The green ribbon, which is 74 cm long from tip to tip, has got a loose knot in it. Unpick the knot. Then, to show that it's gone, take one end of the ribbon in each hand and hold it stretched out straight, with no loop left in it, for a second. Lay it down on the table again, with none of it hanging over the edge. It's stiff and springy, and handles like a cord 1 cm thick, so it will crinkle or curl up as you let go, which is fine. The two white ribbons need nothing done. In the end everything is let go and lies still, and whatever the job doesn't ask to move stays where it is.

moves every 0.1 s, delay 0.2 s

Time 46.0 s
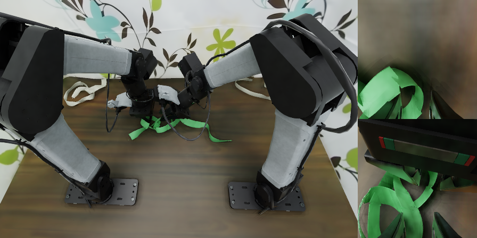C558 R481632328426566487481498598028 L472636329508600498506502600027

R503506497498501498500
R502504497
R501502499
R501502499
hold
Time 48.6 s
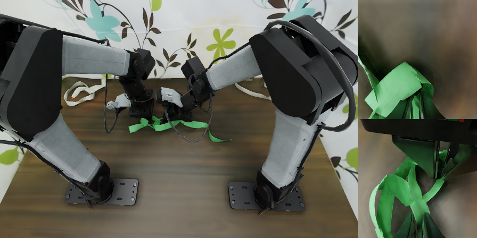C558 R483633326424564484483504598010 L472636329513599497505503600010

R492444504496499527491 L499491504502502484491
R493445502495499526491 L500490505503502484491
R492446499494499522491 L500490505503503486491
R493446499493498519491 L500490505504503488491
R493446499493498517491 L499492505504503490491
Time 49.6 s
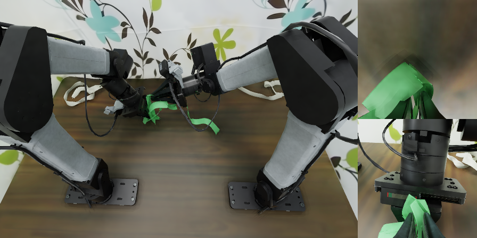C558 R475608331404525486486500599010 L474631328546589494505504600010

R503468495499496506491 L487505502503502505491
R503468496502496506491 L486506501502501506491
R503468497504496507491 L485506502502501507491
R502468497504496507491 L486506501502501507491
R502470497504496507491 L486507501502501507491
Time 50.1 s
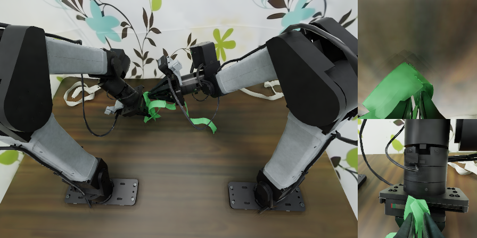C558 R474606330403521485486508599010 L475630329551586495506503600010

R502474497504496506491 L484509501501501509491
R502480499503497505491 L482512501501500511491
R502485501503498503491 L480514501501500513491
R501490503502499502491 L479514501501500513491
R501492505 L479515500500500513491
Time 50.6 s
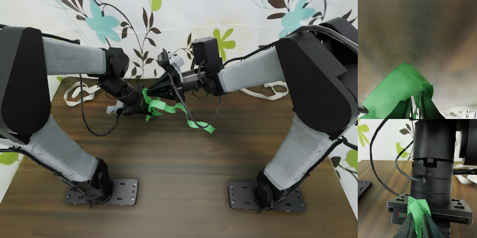C558 R474600328403517482483506598010 L476627329556583496506501600010

R500494506 L479515501500500513491
R499496505 L479515501500500513491
R499497504 L479515501500500513491
R499498504 L480515500500500513491
R500499503 L480515500500501513491
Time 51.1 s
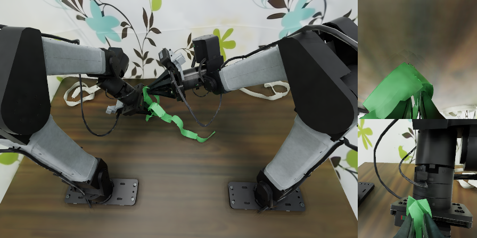C558 R475598328403516481482505598010 L476627329556583496506501600010

R500500503 L480515500500501513491
R500500502 L480515500501501513491
L480515501501501513491
L480515500500501513491
L480515500500500513491
L480515500500500513491
L480515500500500513491
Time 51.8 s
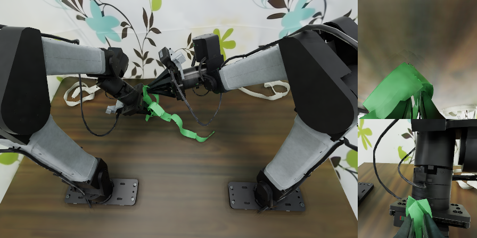C558 R475598329403516481482504598010 L476627329556583496506501600010

L481515500500501513491
R500500500 L500500500500500500491
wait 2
R499504499 L495504500500500504491
R499506499 L494505500500500505491
R499505499 L494505501500500505491
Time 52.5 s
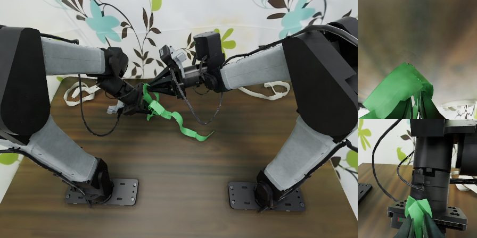C558 R475596329403515482482502598010 L477626329559581496506500600010

R508504499498502500491 L493500501500500499491
R517502499497505502491 L493495501499500494491
R524504498497508503491 L493491501499500489491
R529508494493509502491 L492491500499501488491
R529514493490510502491 L491493500499502487491
R528518494490512502491 L490494501500503486491
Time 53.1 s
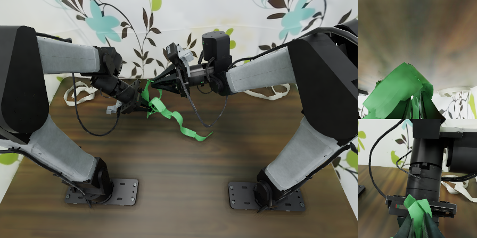C558 R479594331401511488488496599010 L477622330569573497504501600010

R527523495488513502491 L489494503502503486491
R526526496486513501491 L489491505504503486491
R518526499485511499491 L491495507506503492491
R510527498484508498491 L494497509507503497491
R504525496487505497491 L495498510507502500491
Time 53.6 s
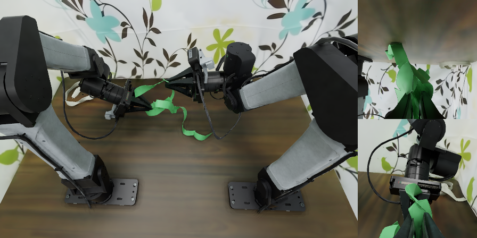C558 R489593330400503500500492600010 L475617327585553493504506600010

R504526496487505497491 L495499510504500502491
R504527497488505496491 L495500509503500502491
R503527496488504496491 L495500509502499502491
R502522497490503497491 L496500507
R501516497493502498491 L498500505
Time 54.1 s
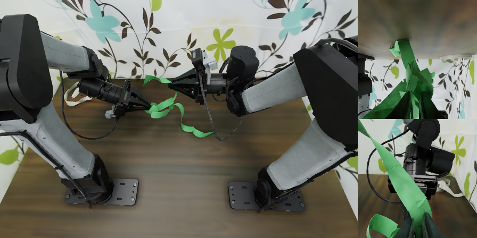C558 R490595330400503504503497600010 L474616328586551494506501600010

R500513498495501499491 L499500503
R499509498496500499491 L499499502
R499506498 L500499502
R499504498 L501498502
R499503498
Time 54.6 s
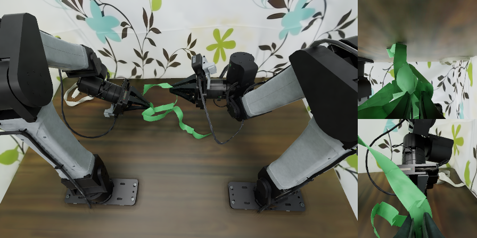C558 R491599330400505507507503600010 L473616329585553494506501600010

R499503498
R499502498 L501498501
R499501498 L501498501
R499500498
hold
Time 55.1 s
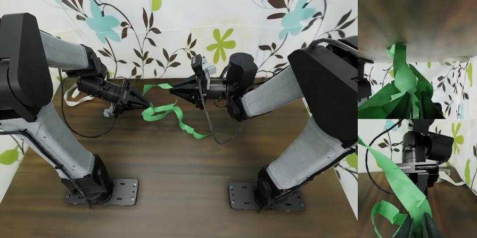C558 R491599330400505507507504600010 L473617329585553494506501600010

hold
hold
R497512499501497493491 L500506502501500510491
R495525499502494487491 L499514504501500521491
R492521503513491485491 L499519503501500531491
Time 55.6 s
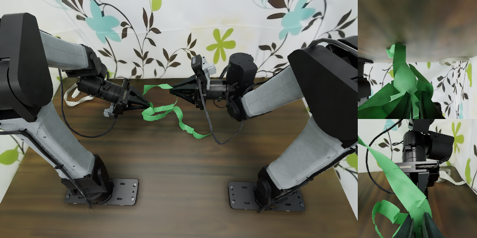C558 R491602329400508506507509599010 L473617330584553495506501600010

R488512507523488487491 L496521501500500536491
R487514508525487487491 L493523501499498538491
R487521509524487486491 L491524502499497539491
R489524509521488485491 L490521504501497538504
R489523510519488485491 L490517507503498537500
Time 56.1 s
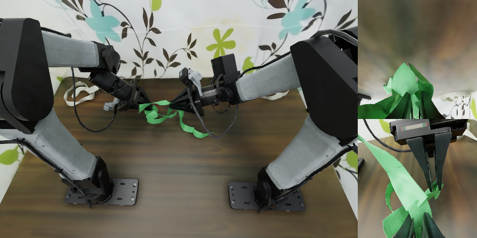C558 R490616327406533493499518598010 L474625332560580494508501600010

R491514511517491491491 L491510507504498526514
R493507511515494496491 L491506506504498516511
R496506510511500496491 L492498503502498510515
R497508509508504493491 L495489501501500507509
R498515509505509489491 L495476502501500507508
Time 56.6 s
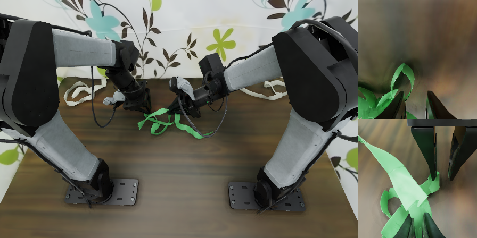C558 R488624328413547488491507599010 L471631334530595497505502600022

R501521507502514485491 L494468503501501508500
R503522507502516484491 L493464505503501508500
R504520508502517484491 L493464506505501507500
R503511509503513489514 L496474503504501505500
R503504509503509493500 L499484501504502503500
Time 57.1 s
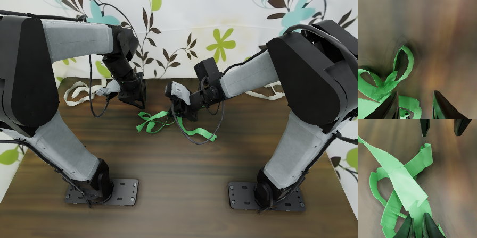C558 R488632329419559499502504600010 L468623336521598495503505600032

R502498508503505496496 L501492498503502501500
R500495506504502498488 L502493496
R499495505504501499500 L503493496
R499494504504501499500 L503493495
R499495504503501499500 L503495496
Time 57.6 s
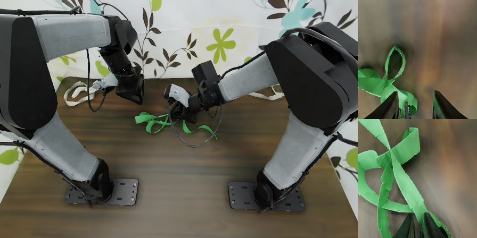C558 R489635330425565505510504599011 L466619337518598497502502600032

R499495503 L503498496
R499496502501500500522 L502501496
R499496501501500500522 L501502497
R508479499500499497511 L500502497
R517463498500499494500 L500502497
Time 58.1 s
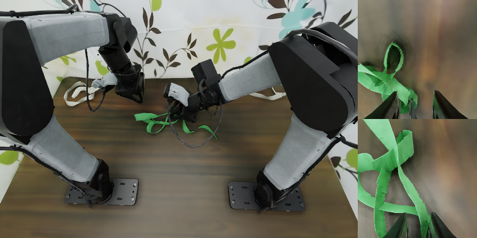C558 R489634331426566508512501599027 L467617337518598499504500600032

R528456500504499490500 L498502494499500501500
R537460502508498486500 L496503491499499502500
R550476495507497478500 L494504488499499504500
R558486491507496474500 L492504487500498504500
R562489491508495472500 L491504486500497505500
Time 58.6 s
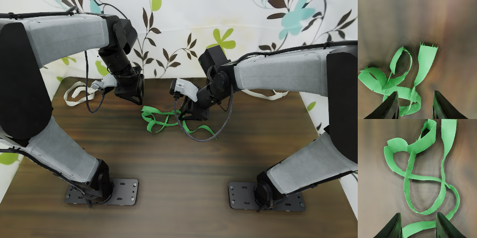C558 R501623322438579501512509599032 L467617335517599499504501600032

R565489491508494470500 L491504487500497505500
R566490491507494469500 L491504488500497505500
R568490490506494469500 L491505487500497505500
R548493498506495478500 L493504492500497503500
R526495507506496488500 L496503497
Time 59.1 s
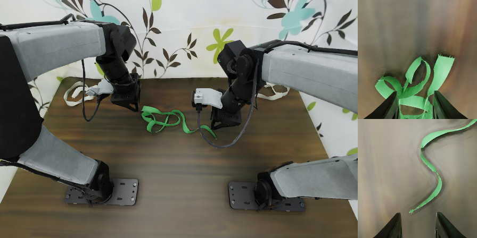C558 R526619311473596497510506599032 L464619329511599499502501600032

R511497509503497494500 L498502500
R506497507502498497500 L498502500
R503497508 L499502500
R502497507 L499502501
R501498505 L499502500
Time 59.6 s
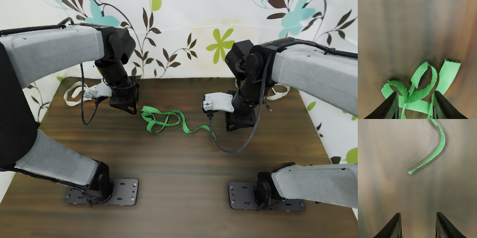C558 R535617311487599501507500600032 L462619327509600499501501600032

R500500503
R500501501
hold
hold
hold
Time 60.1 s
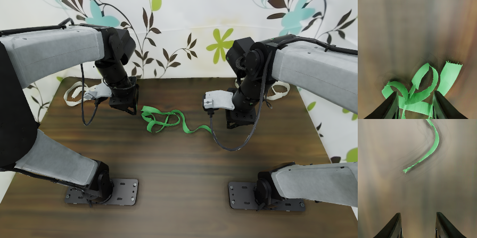C558 R535617312487599502506499600032 L462619327509600498500502600032

R496503500499512499500 L503503506500503501500
R492507501498523498500 L506505511500506503500
R490510501496533496500 L508507516500508503500
R488512501496538496500 L511505520501510503500
R488512501496541495500 L512503524503511503500
R488512501497542495500 L512503524503512503500
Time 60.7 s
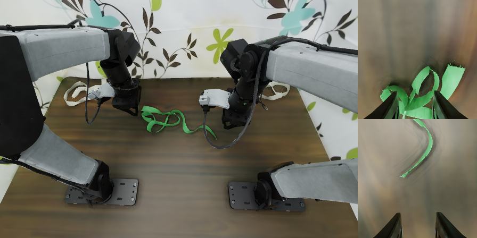C558 R533618312491600501525501597032 L463622328506600495503504600032

R488512502497542495500 L512503524503512503500
R488511503498543495500 L512503524503512503500
R488510504499543495500 L512504523503512503495
R488511504499543495500 L511506522502512504495
R491514503500531497500 L509510517502509503500
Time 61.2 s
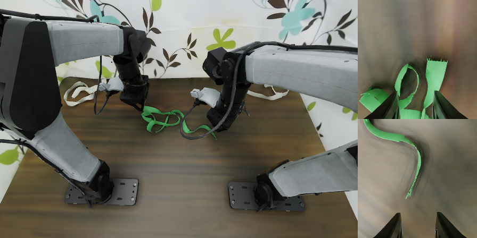C558 R529623312498600498567503575032 L467625334502600496514504599031

R494517502501520498500 L507514514502507501500
R497520500501510499500 L504517509502505500500
R501525495499505498500 L503521504500504501500
R503529490498503497500 L501525499498503501500
R504530489498502497500 L500527497497503502500
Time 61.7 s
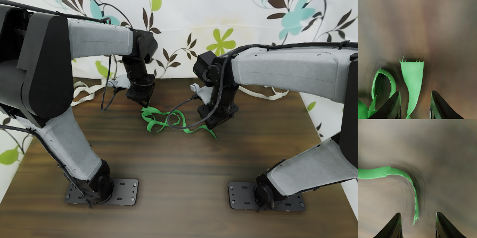C558 R525628315499600500586501552032 L469629340500600500520500598028

R504522490498501497500 L501519497498503501500
R504514490497501497500 L501512497498503501500
R503508491 L501506499499503501500
R503507492 L502505500499503501500
R503507492 L502505499499503501500
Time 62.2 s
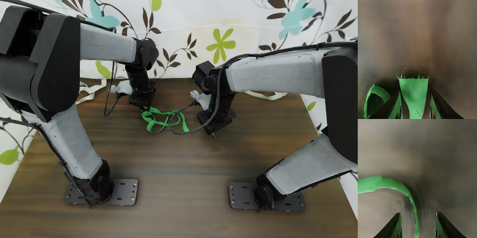C558 R525635314500600499586500550032 L469635339499600499520501598028

R503507492 L502505499499503501500
R502505493 L501504499499503500500
R501503496 L500503500
R501502498
hold
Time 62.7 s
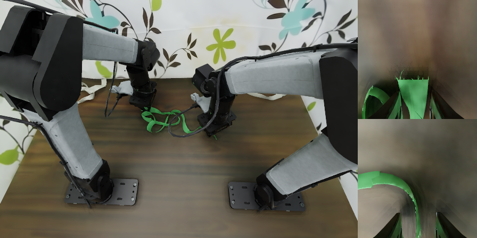C558 R526636312502600498587500550032 L469636339499600498522502597028

hold
hold
hold
R499500500501500500468 L500500500499499500473
R499500500500500500468 L500500500499499500473
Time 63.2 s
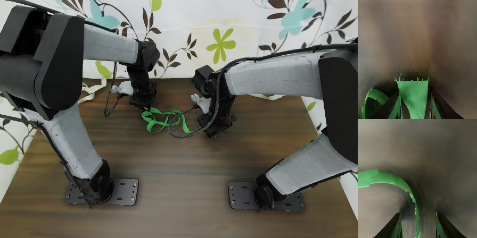C558 R526636312502600498587499550032 L469637339499600498524502597028

R500499500500500500490 L500499500500499500491
R500499501500500500492 L501499501500499500492
R500499501500500500492 L500499500500499500492
R500499501500500500492
hold
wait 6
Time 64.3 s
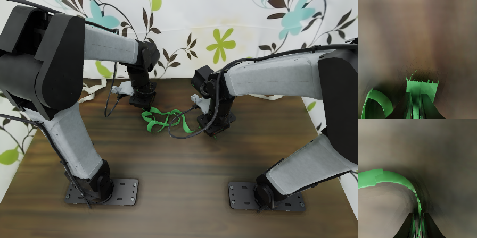C558 R526636312502600498587499550010 L469637339499600498523502597009

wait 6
R502487498 L497487499
R504474496 L493474497
R512467498502498502492 L485466496
R518465504505495504492 L479462500505500497492
R537474508507486507492 L466469499505498493492
R550483510508476508492 L457478495503497491492
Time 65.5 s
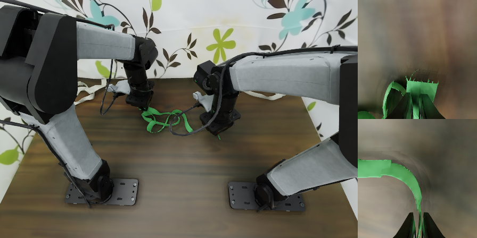C558 R529630310503600496587499549010 L467632336498600495522506597009

R562490508507467509492 L450486488500497489492
R565497503505460508492 L448493480498498488492
R564500501505456509492 L449495480499499488492
R561499502506453510492 L450493481500500487492
R559497506507452511492 L452492481501501487492
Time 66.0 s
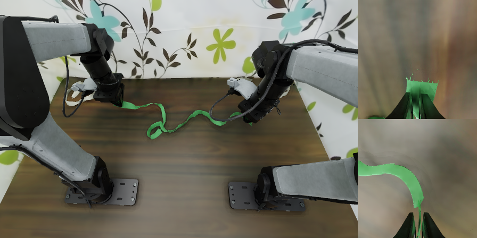C558 R555622318495600506577500564010 L445624334508600497508502600009

R560494513510452511492 L451492484502501487492
R547494513511459509492 L460492492504503490492
R534495510511467507492 L468494499504505493492
R521496505508477505492 L478497502503506495492
R517497503506485504492 L480498503503505497492
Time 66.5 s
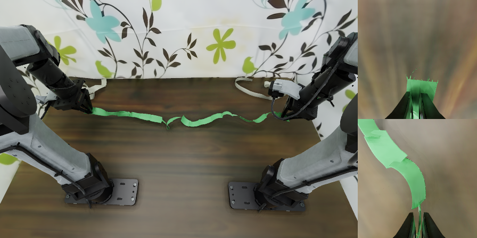C558 R582622320480598504544505590010 L424621327522597496500504600009

R515498502504491503492 L481498503503504499492
R515499501503494502492 L480498502503504500492
R511499501503496501492 L485498502502503500492
R507499500502498500492 L489498502502503501492
R505498500 L490498501
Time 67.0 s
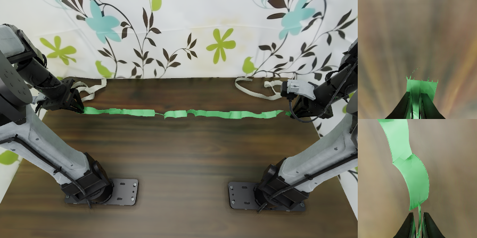C558 R589621321475597505530503595010 L418621327527596497503502600009

R506498500 L490498501
R506499500 L490498501
R506499500 L490498501
R505499500 L491499501
R504499500 L493500500
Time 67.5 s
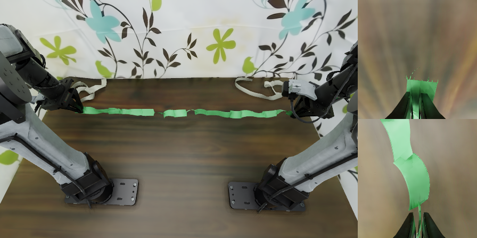C558 R589621322473596506529502596010 L417621327527596497505501600009

R504500500 L494500500
R504500500 L495500500
R504500499 L496500500
R504500499 L496500499
R504500499 L496500499
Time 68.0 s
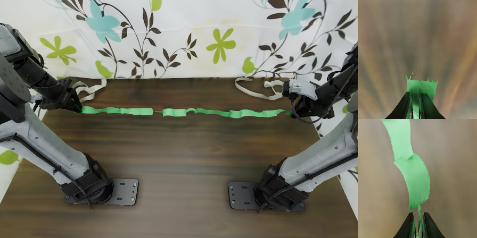C558 R589621321473596506528502596010 L416620327527596498505501600009

R504500499 L496500499
R503500499 L496500499
R503500500 L497500499
R503500500 L497500499
R503500500 L497500499
R503500499 L497500499
R503500499 L497500499
R503500499 L497500499
R503500499 L497500499
R503500499 L497500499
R503500499 L497500499
R503500499 L497500499
R503500499 L497500499
R503500500 L497500499
R503500499 L497500499
R503500499 L497500499
R503500499 L497500499
R503500499 L497500499
R503500499 L497500499
R503500499 L497500499
R503500499 L497500499
R503500499 L497500499
R503500499 L497500499
R503500499 L497500499
R503500499 L497500499
R500505500 L500505499
R497509500 L503509499
R489519499 L511519499
R481529498 L519528496
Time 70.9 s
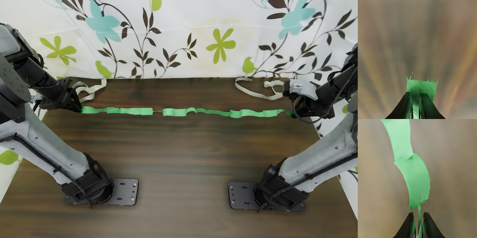C558 R589621322473596507528501596010 L416620327527596498505500600009

R476531493497500500492 L524529493496499500492
R471527491496501502492 L528526490496499498492
R468523492497501504492 L531523492497499497492
R466520493497500505492 L534521491497499495492
R470513493498500506492 L531513492497499494492
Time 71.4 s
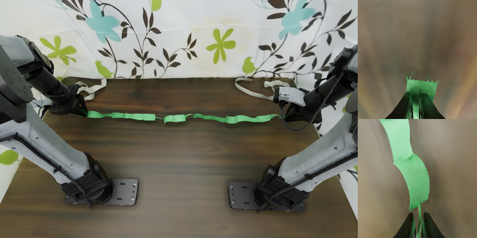C558 R588630323479597508528498596010 L417630328521598500505499600009

R473507493498500507492 L528507492497500493492
R476504494499500507492 L525504494498500493492
R476504494499499507492 L525504494499501493492
R476504494500499507492 L525504494499501492492
R476504494500499507492 L524504494499501492492
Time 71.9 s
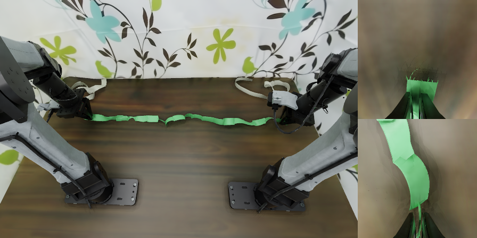C558 R586633323481598507530499596010 L420633328519598498504501600009

R481501497501499506492 L521501496500500493492
R487498500502500505492 L515499499501500494492
R491498501501500504492 L510498500501500496492
R494500500 L506497501502500497492
R497500500 L503498501
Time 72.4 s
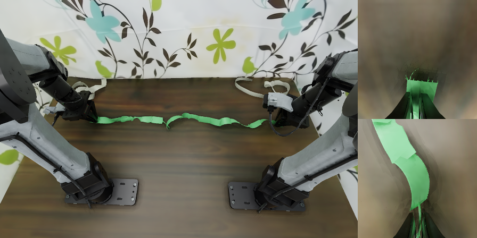C558 R581634321477597506529501596010 L424635326524597496505503600009

hold
hold
hold
hold
R500501499500500500520 L499500499500500501520
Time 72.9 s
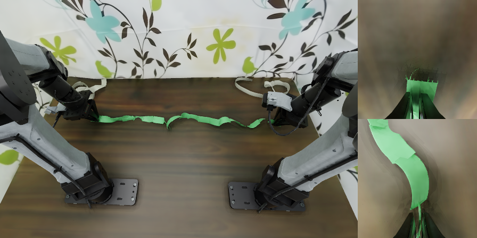C558 R580634322475597507529500596010 L425634327526597498504501600009

R500501499500500500520 L499500499500500501520
R500501499500500500514 L499500499499500501514
hold
hold
hold
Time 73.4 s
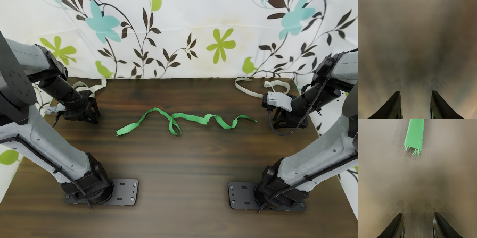C558 R580634322475597507529501596028 L426634327526597498504501600028

R500481497500500500509 L500482498500500500509
R500462494500500500509 L500463495500500500509
R504446497502500498513 L497447498502500501513
R509439506506499496509 L492441504506500503509
R509459507506499496500 L493461505505500503500
